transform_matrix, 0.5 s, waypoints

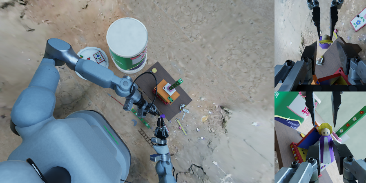R 359 -122 298, 62 79 1, 52 -42 75, 20. L 355 -88 319, 20 -78 -59, -52 42 -74, 31. Camera 274 3 1205, 9 11 -99, 77 -64 0
right matrix: -0.591 0.520 0.616 0.359 0.454 -0.417 0.787 -0.122 0.667 0.745 0.010 0.298; gripper: 0.020
left matrix: -0.830 -0.521 0.197 0.355 -0.452 0.423 -0.785 -0.088 0.325 -0.741 -0.587 0.319; gripper: 0.031

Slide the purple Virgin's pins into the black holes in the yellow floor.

right matrix: -0.462 0.388 0.797 0.399 0.444 -0.677 0.587 -0.121 0.768 0.625 0.141 0.252; gripper: 0.000
left matrix: -0.640 -0.753 0.150 0.282 -0.437 0.197 -0.877 -0.093 0.632 -0.627 -0.455 0.389; gripper: 0.032
